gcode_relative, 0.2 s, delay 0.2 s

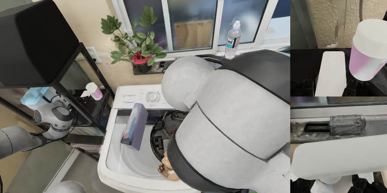R 588 -159 353, 70 -21 -68, -33 -94 -5, 69. L 750 484 270, 74 -32 -60, -38 -92 2, 49. Camera -18 -19 998, 65 8 -76, -16 -96 -23

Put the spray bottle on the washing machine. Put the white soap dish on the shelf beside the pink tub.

T1 G91 G1 X-0.2 Y29.4 Z-0.5 A-0.3 B-0.3 C2.1 S29.3
T2 G91 G1 X1.7 Y0.0 Z-4.9 A0.0 B-0.1 C0.0 S8.7
